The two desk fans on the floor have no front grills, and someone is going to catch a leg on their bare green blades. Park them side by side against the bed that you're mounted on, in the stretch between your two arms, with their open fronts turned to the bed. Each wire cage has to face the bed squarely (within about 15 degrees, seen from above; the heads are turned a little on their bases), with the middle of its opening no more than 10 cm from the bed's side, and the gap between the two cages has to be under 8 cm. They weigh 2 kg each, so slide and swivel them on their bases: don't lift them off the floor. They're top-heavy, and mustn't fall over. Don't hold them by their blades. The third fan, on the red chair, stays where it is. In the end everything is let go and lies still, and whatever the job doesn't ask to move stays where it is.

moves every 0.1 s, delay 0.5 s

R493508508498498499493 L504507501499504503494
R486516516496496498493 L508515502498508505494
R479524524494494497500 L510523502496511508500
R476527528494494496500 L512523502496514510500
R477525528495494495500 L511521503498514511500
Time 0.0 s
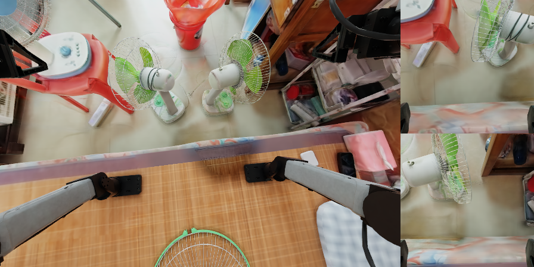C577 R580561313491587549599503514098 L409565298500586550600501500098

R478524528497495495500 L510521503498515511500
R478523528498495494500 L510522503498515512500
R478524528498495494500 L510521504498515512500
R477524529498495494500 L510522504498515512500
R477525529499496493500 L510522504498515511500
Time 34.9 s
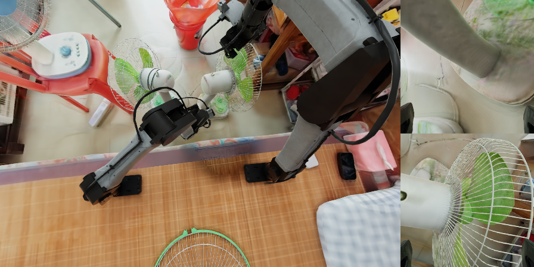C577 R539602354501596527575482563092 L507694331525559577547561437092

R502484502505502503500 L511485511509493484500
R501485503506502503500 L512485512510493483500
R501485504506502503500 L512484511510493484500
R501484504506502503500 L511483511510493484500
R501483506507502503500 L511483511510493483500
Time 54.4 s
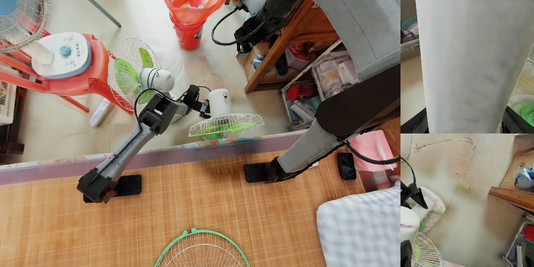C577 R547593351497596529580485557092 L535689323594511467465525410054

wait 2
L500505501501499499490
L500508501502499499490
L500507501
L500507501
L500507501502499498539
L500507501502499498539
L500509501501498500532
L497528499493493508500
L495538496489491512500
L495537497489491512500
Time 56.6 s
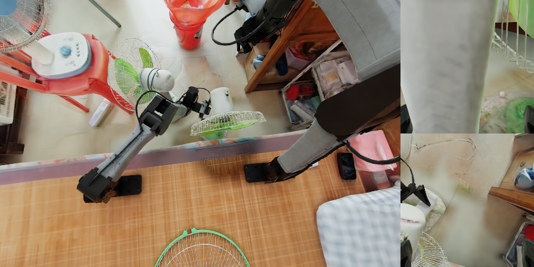C577 R547593351497596529580485557092 L535691322594509466465526410092

L481490522518493514500
L480493519519494517500
L480495518519495519500
L480497516518497521500
L479498514517498522500
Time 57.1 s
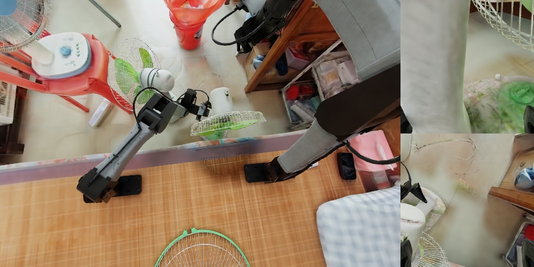C577 R547593351497596529580485557092 L530696322594520473469523408092

L478497513516499523500
L477496512515500523500
L476495512514501524500
L476494511513502524500
L474493509512502524500
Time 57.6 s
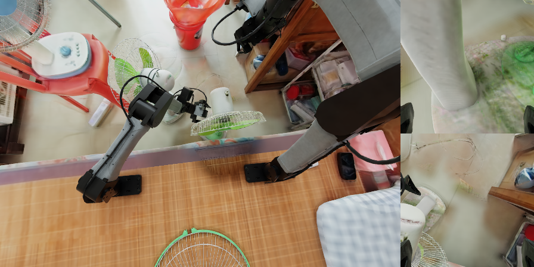C577 R547593351497596529580485557092 L521698325587546485470529409092

L472492507512503525500
L471491505511504525500
L472489505510505525500
L471487504509506525500
L469486504509507525500
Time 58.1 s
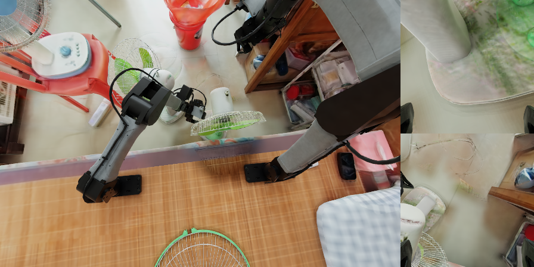C577 R547593351497596529580485557092 L511701327569573495462530412092

L466485503508508525500
L465485503508508525500
L464484504507509525500
L465484504506510525500
L475484504505509518500
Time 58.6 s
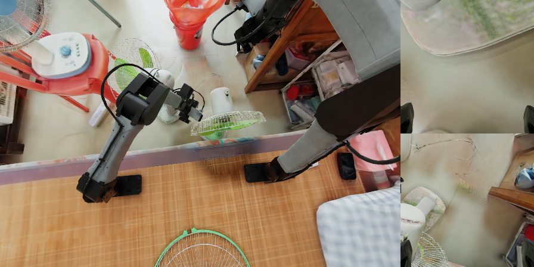C577 R547593351497596529580485557092 L499703328542591502451524416092

L478484505504509516500
L482484506504508513500
L484483508504508512500
L486483508504507511500
L491483507503506508500
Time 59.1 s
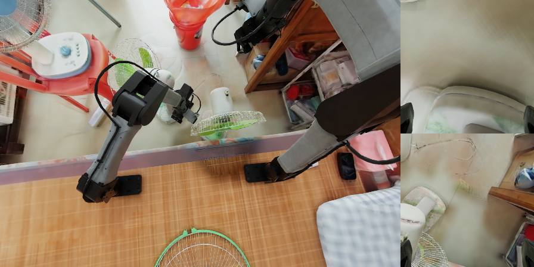C577 R547593351497596529580485557092 L485702328512599507439513421092

L493484507502505506500
L494485507502505505500
L494485508502505505500
L494485508502505505500
L494485508502505505500
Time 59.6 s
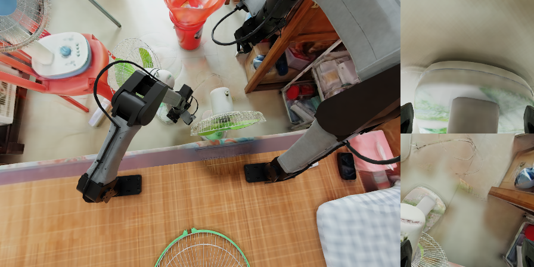C577 R547593351497596529580485557092 L478702328496599510433505426092

L497486507502505503500
L499486506501504502500
L501486506501503501500
L502487505
L503487505
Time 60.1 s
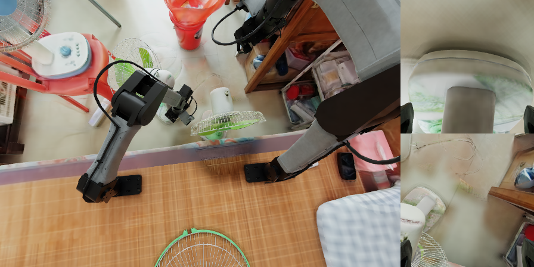C577 R547593351497596529580485557092 L475702329489599512430501429092

L503487505
L503488505
L503491504
L501496501
hold
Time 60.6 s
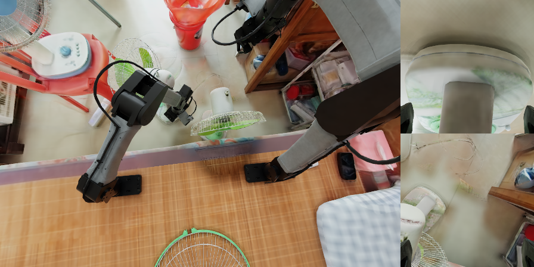C577 R547593351497596529580485557092 L473701329487598513428499430092

L499501498
L500502499
hold
hold
hold
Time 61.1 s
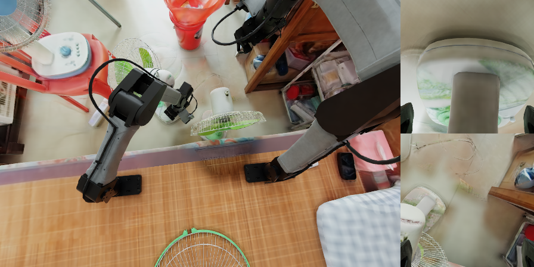C577 R547593351497596529580485557092 L474698331487598514427500432092

L494502504501501503500
L488502508503502506500
L483503513504504509500
L481504515505504510500
L482505516505504510500
L486507512504503508500
L488510509503503508500
L488512507502502507500
L487513506501502507500
